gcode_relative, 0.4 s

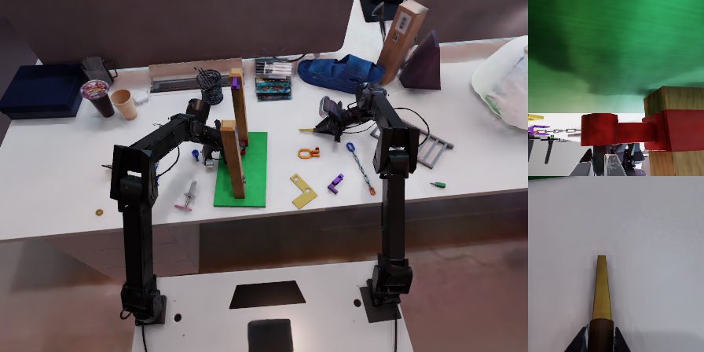R 545 -223 24, 20 77 -61, 97 -26 0, 14. L 461 49 61, 12 -72 -69, 99 17 -1, 8. Camera -145 8 863, 52 -3 -85, -8 -100 -2

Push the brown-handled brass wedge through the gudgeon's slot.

T1 G91 G1 X0.3 Y-0.2 Z-0.1 A0.0 B0.0 C0.0 S0.0
T2 G91 G1 X0.0 Y0.0 Z0.0 A0.0 B0.0 C0.0 S0.0
